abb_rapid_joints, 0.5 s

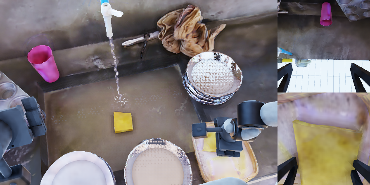R joints -76 72 -113 -123 32 44 -15, 208 -251 137, -1 0 -100, 95 -31 -1, 75. L joints 44 73 122 -139 18 -68 -82, 275 258 495, 79 0 -62, -3 100 -3, 89. Camera 22 70 906, 49 -12 -86, -24 -97 0
T_ROB_R: MoveAbsJ [-75.9,72.0,-112.7,-123.5,31.9,43.9,-15.1], vmax, fine, tool0;
T_ROB_R: g_MoveTo 75.0;
T_ROB_L: MoveAbsJ [43.7,72.8,122.3,-138.6,18.0,-67.6,-81.6], vmax, fine, tool0;
T_ROB_L: g_MoveTo 89.2;

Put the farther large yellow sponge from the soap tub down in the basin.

T_ROB_R: MoveAbsJ [-78.6,72.9,-112.6,-124.7,32.0,44.5,-17.3], vmax, fine, tool0;
T_ROB_R: g_MoveTo 52.0;
T_ROB_L: g_MoveTo 89.9;
